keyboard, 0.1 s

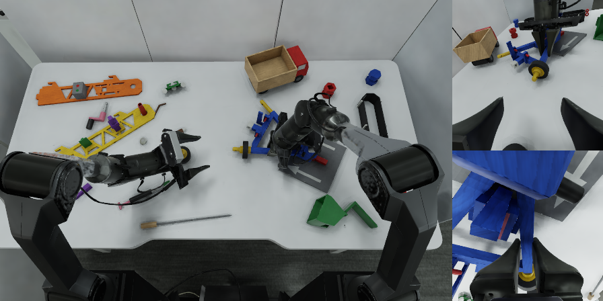R 111 814 355, -30 95 2, -6 1 -100, 14. L -80 765 327, 81 44 37, 31 22 -93, 73. Camera 847, -2 92 40, 100 2 0

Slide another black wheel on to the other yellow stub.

R> x14 L> a10 f3 s6 k2 q4 l1
